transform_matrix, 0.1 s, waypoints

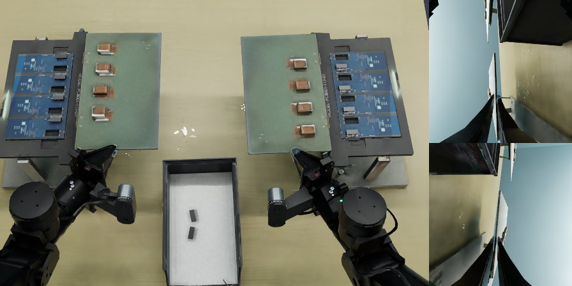R 346 -168 134, 88 43 -22, 22 5 97, 5. L 359 157 134, 84 -49 -22, -22 7 -97, 6. Camera 2 -23 958, 41 0 -91, -2 -100 -1
right matrix: -0.428 0.218 0.877 0.346 0.903 0.052 0.427 -0.168 0.048 0.975 -0.219 0.134; gripper: 0.005
left matrix: -0.498 -0.215 0.840 0.359 -0.866 0.072 -0.495 0.157 0.046 -0.974 -0.222 0.134; gripper: 0.006

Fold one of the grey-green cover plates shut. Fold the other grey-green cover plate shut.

right matrix: -0.327 0.206 0.922 0.347 0.858 -0.343 0.382 -0.174 0.395 0.916 -0.065 0.160; gripper: 0.001
left matrix: -0.402 -0.193 0.895 0.361 -0.834 -0.326 -0.445 0.164 0.377 -0.926 -0.030 0.161; gripper: 0.002
